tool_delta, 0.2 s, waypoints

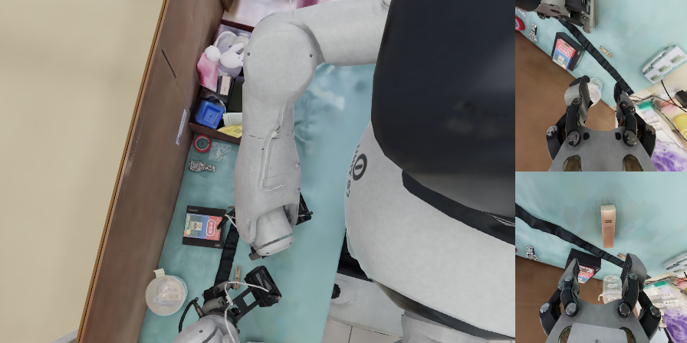R -9 1065 17, -9 99 -6, 40 -2 -92, 79. L -64 945 -115, 5 97 24, 51 18 -84, 40. Camera 1148, 0 99 16, 100 0 0

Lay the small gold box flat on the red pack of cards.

R513510506499501498487 L500500500500500500501
